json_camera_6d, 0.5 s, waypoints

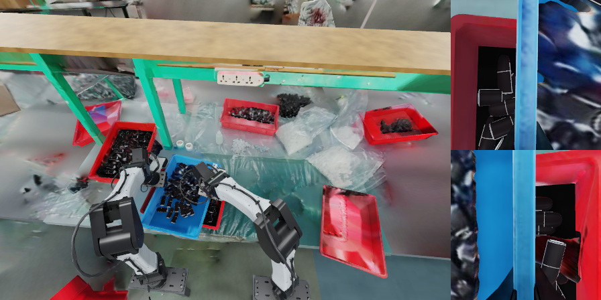R -60 185 865, -9 28 95, 96 29 1, 9. L -283 146 896, 20 29 94, 97 3 -22, 9. Camera 887, 1 -64 -77
{"right": {"position": [-0.060, 0.185, 0.865], "rotation": [0.277, -0.914, 0.297, 0.956, 0.292, 0.008], "gripper": 0.009}, "left": {"position": [-0.283, 0.146, 0.896], "rotation": [0.095, -0.957, 0.275, 0.975, 0.034, -0.221], "gripper": 0.009}}

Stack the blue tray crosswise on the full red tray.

{"right": {"position": [-0.059, 0.176, 0.878], "rotation": [0.296, -0.933, 0.206, 0.953, 0.302, -0.002], "gripper": 0.000}, "left": {"position": [-0.281, 0.140, 0.901], "rotation": [0.100, -0.964, 0.248, 0.971, 0.041, -0.234], "gripper": 0.000}}
